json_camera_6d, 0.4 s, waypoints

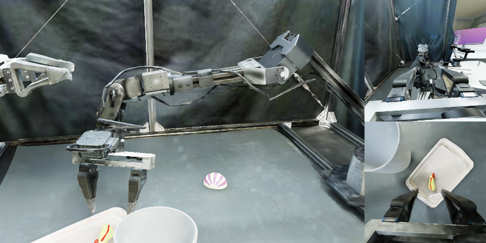R -134 164 655, -5 100 -6, -98 -4 18, 61. L -193 -84 584, 98 -17 11, 16 31 -94, 62. Camera 454, 0 -93 -37
{"right": {"position": [-0.134, 0.164, 0.655], "rotation": [-0.174, -0.064, -0.983, -0.983, -0.039, 0.177], "gripper": 0.061}, "left": {"position": [-0.193, -0.084, 0.584], "rotation": [-0.120, -0.935, -0.334, 0.161, 0.313, -0.936], "gripper": 0.062}}

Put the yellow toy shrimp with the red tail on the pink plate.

{"right": {"position": [-0.138, 0.135, 0.654], "rotation": [-0.180, -0.066, -0.981, -0.980, -0.069, 0.184], "gripper": 0.062}, "left": {"position": [-0.193, -0.084, 0.584], "rotation": [-0.120, -0.935, -0.334, 0.161, 0.314, -0.936], "gripper": 0.062}}
